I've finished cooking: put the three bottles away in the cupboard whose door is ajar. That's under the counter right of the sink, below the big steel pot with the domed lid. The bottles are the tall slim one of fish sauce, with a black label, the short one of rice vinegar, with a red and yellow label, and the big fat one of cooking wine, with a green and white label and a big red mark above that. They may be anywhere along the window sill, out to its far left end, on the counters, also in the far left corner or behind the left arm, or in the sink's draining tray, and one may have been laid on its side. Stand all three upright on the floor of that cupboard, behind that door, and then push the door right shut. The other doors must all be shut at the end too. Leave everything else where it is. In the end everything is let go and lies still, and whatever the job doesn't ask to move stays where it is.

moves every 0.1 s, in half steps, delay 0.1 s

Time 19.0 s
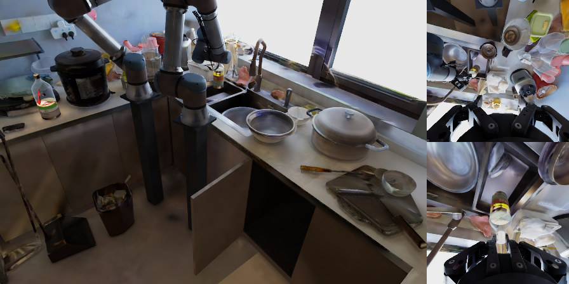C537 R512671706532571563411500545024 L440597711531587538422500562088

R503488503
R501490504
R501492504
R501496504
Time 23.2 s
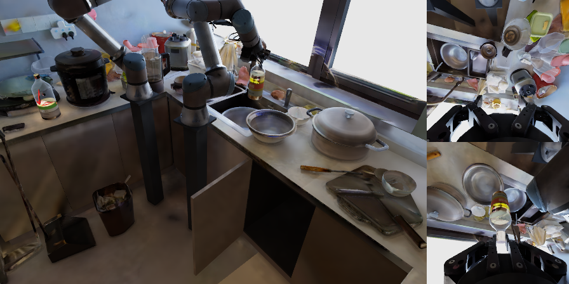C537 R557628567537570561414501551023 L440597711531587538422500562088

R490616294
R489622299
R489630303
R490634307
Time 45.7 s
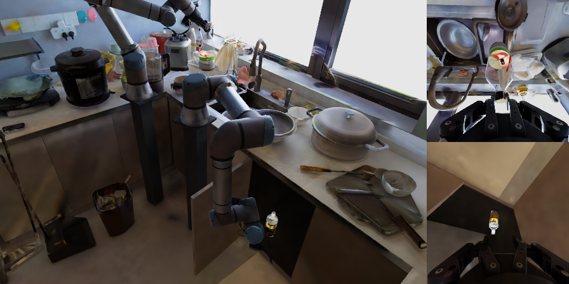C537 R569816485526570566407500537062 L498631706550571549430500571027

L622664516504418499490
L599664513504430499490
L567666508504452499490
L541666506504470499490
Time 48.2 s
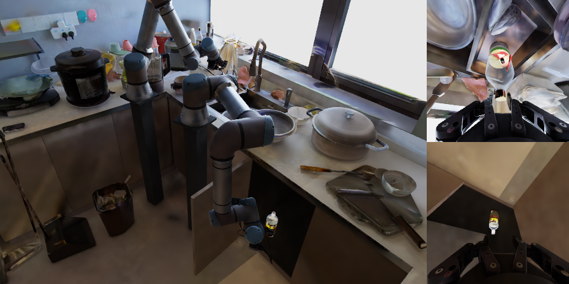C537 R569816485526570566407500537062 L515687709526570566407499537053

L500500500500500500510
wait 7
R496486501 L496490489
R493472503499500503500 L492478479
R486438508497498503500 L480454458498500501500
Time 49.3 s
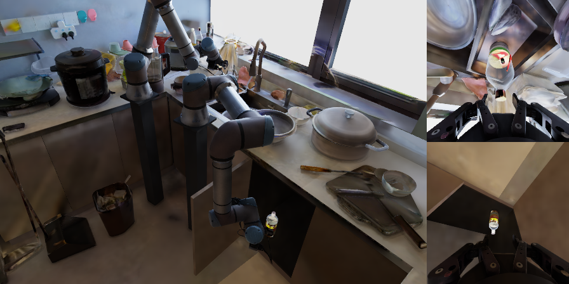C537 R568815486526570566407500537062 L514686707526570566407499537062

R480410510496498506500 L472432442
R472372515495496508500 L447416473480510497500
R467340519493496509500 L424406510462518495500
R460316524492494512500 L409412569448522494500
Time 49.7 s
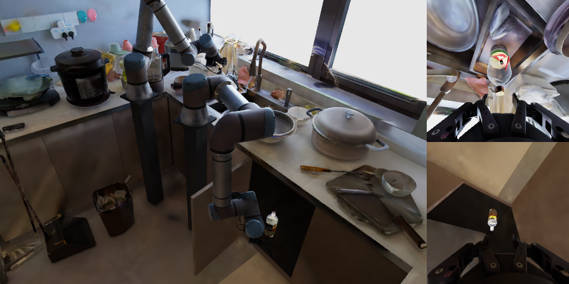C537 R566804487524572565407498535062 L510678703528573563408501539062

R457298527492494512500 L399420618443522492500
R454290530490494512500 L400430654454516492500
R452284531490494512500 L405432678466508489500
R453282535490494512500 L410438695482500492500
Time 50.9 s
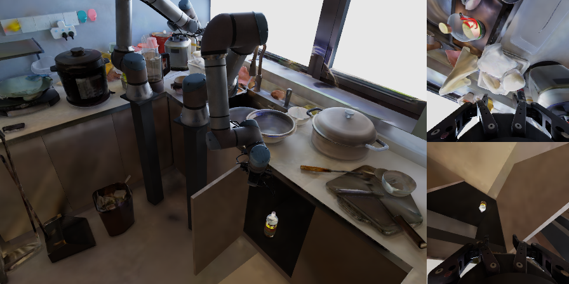C537 R553725503507584553405490529062 L479657770530580551406514532062

R516320627470496505500 L428452720522476502500
R520340649474496504500 L432452721522478502500
R520356666475496501500 L437452721523480504500
R516374682480498499500 L449452719522486507500
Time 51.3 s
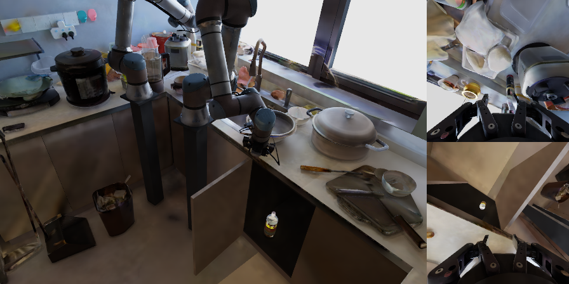C537 R555706517505590544404491528062 L472652793525576560404511526062

R511386693484498498500 L460452714521490509500
R506398701489498498500 L479458692517498511500
R501404705492498497500 L495464671514506514500
R496412709495498498500 L505472635509508514500
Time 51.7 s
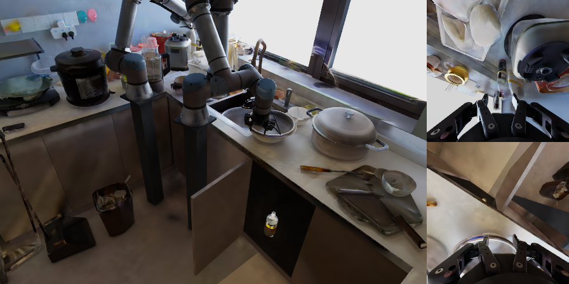C537 R557691543505592538404494528062 L468646820520572567403505524062

R493416710 L508478604507510512500
R489420712499498496500 L507486568505506509500
R486424715 L503492542502504506500
R482428717502498495500 L500498523
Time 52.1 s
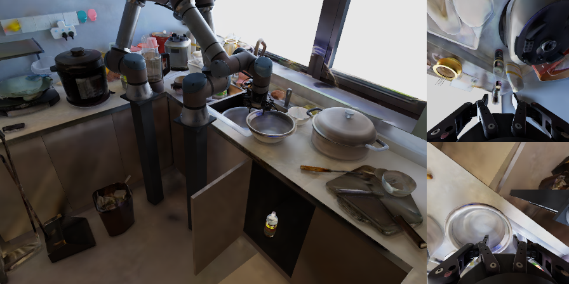C537 R557682565506593537404495527062 L469643829519571568404501527062

R480430717504498494500 L499500513
R476434717505498496500 L498500507
R472436718507498495500 L497500503
R468440718507500495500
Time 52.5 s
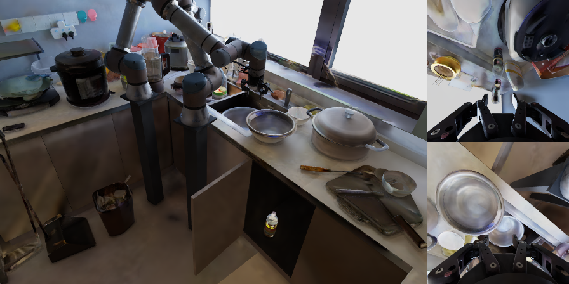C537 R555674590507592538404497526062 L470643831519571568404500527062

R464442719509500495500
R458446720509502495500
R453450719510504494500
R444456718512504493500
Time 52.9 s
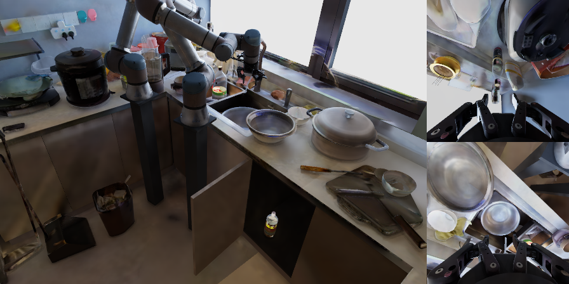C537 R550667620510591541404498527062 L469643831519571568404500527062

R436464719514506492500
R424472717518508491500
R417480714520510490500
R402492709522512491500
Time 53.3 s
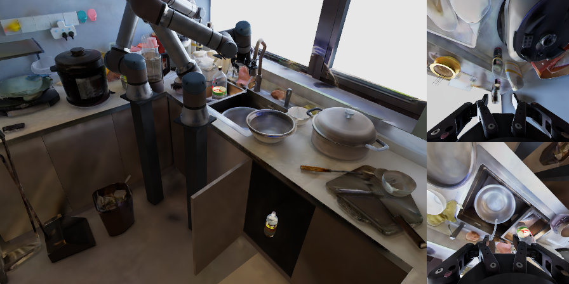C537 R544663642514588545404500529062 L469643831519571568404500527062

R392502704524514491500
R382514697526516490500
R375520693528516489500
R372526686528518489500
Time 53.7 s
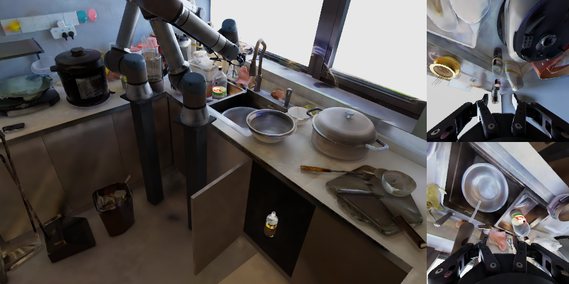C537 R532664667521583553406501535062 L469644831519571568404500527062

R371526678528518489500
R383524658527516492500
R395520641525514493500
R418516611519512495500
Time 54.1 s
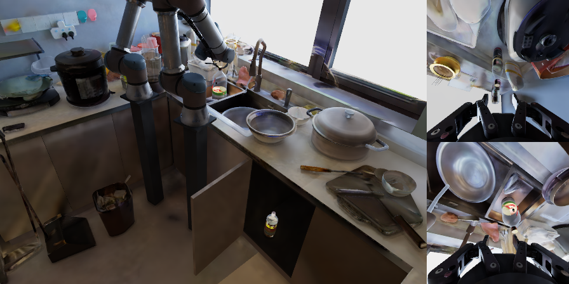C537 R516667689529575560409501542062 L469644831519571568404500527062

R437514586515508494500
R459510556509506496500
R474506533506504498500
R486504518
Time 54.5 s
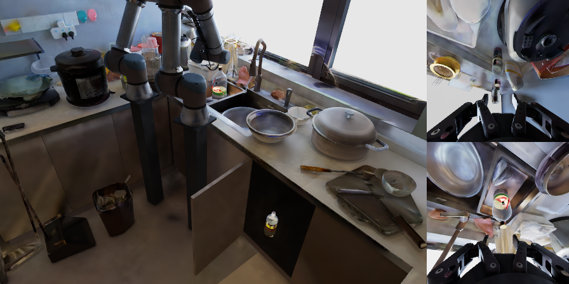C537 R510669697531571563411500545062 L469643831519571568404500527062

R493502509
R498500505
hold
hold
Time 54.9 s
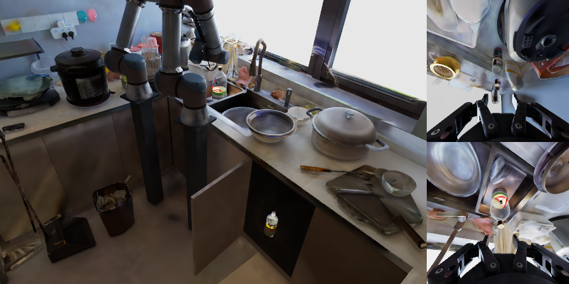C537 R510669698532571563411500545062 L469643831519571568404500527062

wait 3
R501510504 L503512503
R504522509 L507524506
R508544521 L511546513
R511564530 L515570518
R517578539 L519584527
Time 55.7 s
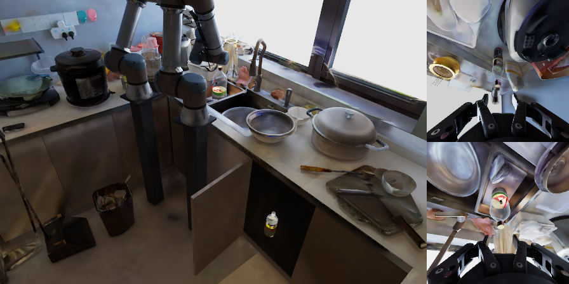C537 R511673700532571563411500545062 L470647832519571568404500527062

R520588546 L519592533
R522582545 L519586538
R522574545 L516576543
R519560540 L513562540
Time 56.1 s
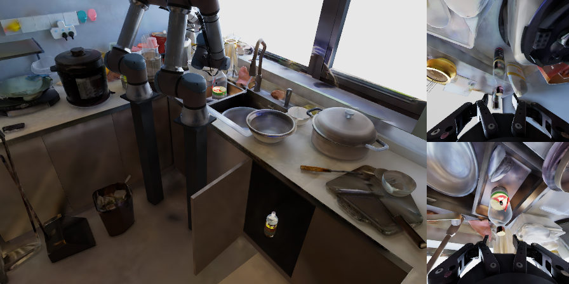C537 R513682705532571563411500545062 L473656835519571568404500527062

R517548534 L510550537
R512532525500500500460 L504534526500500500460
R508520516500500500460 L503524518500500500460
R504510509500500500460 L500514511500500500460
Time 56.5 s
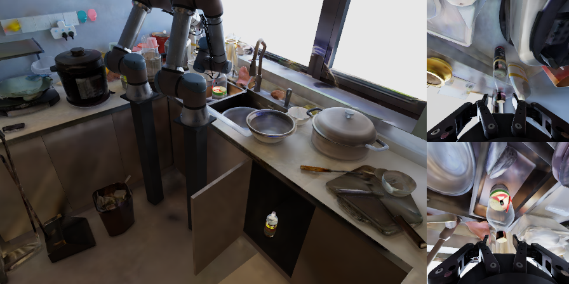C537 R515687709532571563411500545054 L474661839519571568404500527055

R501506504 L498510507
R501502502500500500466 L497506503500500500464
R500502500500500500482 L497506503500500500480
R500502500500500500485 L496506501500500500489
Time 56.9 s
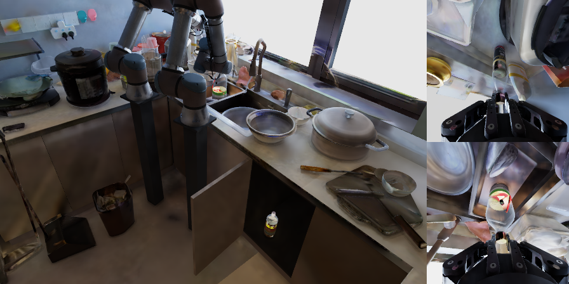C537 R515688709532571563411500545027 L474662840519571568404500527024

R499502498500500500485 L498506501500500500489
R499502498500500500485 L497506499500500500489
L499506498
L499506498
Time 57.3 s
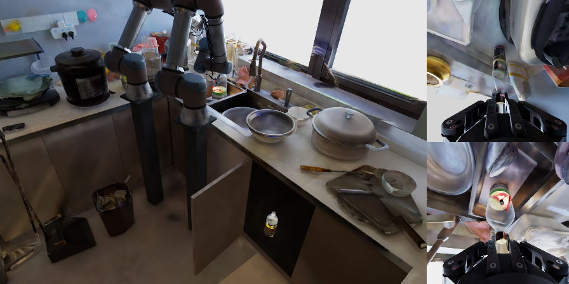C537 R515688710532571563411500545027 L474662840520570569404500527023

L499506498
L499506498
L499506496
L499506496
L500506496
L500506496
L500506496
L500506496
L500506496
L500506496
L500506496
L500504496
L500504496
L500506496
L500506496
R500486500 L502492495
R500472500 L505478492
R500440500 L510448486
R501408502 L514420480
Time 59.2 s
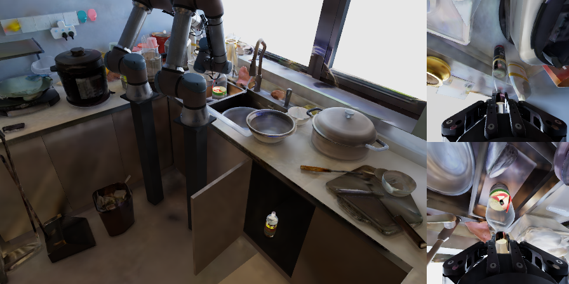C537 R515687709532571562411500545027 L474662840519571568404500527023

R501374502 L520382475
R501350504 L524352474
R501346504 L523350472
R501348504 L524354474
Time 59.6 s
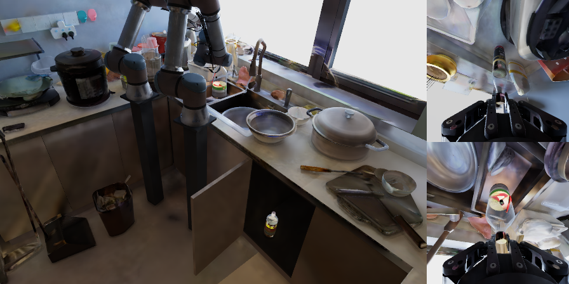C537 R515673709532571562411500545027 L476649837519571568404500527023

R501372502 L519376478
R501396502 L516400481
R501428502 L512428487
R501452502 L509452490
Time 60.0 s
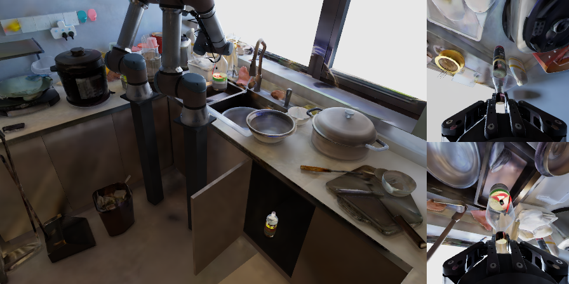C537 R515659709532571562411500545027 L478636835519571568404500527023

R501470504 L506468493
R501480504 L505476496
R501486504 L503482497
R501488504 L503484497
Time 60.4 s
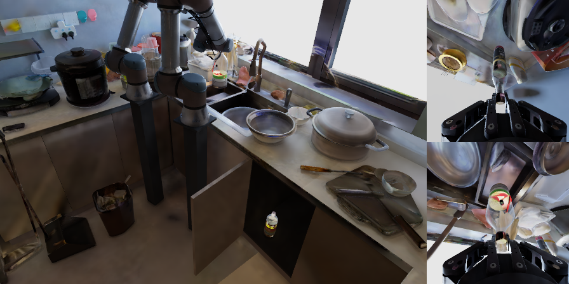C537 R515657709532571562411500545027 L478634834519571568404500527023

R501490504 L503486497
R501492502 L502490499
R501496502 L502494499
hold
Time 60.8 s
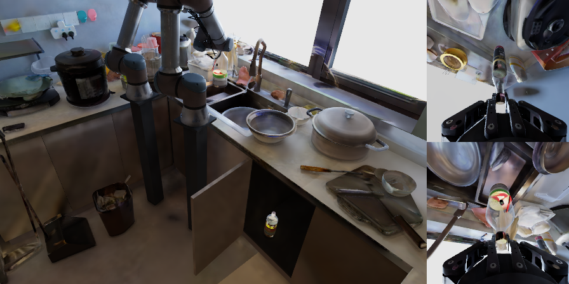C537 R515655709532571563411500545027 L478632834519571568404500527023

hold
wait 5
R505494485500498500490
R509486473
R519468443500492500490
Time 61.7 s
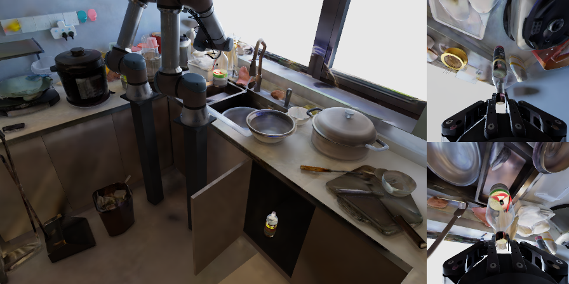C537 R515655709532571563411500545027 L479632834519570568404500527023

R529454420500490500490
R540434386500486500490
R550418361500484500490
R558404337500480500490
